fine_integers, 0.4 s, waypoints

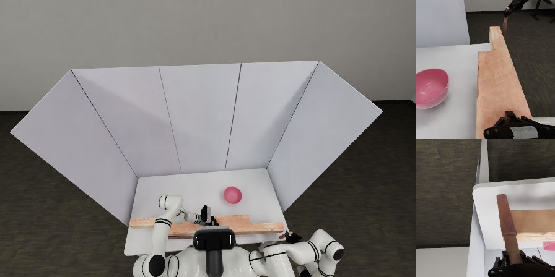R 169 -501 206, 78 -2 -63, 2 100 -1, 24. L 253 -53 157, -2 -71 -70, -100 2 0, 0. Camera -77 34 1421, 66 -4 -75, -5 -100 1
16855,-50147,20574,159,22506,-262,2368,25320,-5300,15700,17335,-17758,7217,0

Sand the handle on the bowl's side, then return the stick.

18001,-49065,20384,223,22374,-171,0,25321,-5086,15508,17395,-17815,7144,0
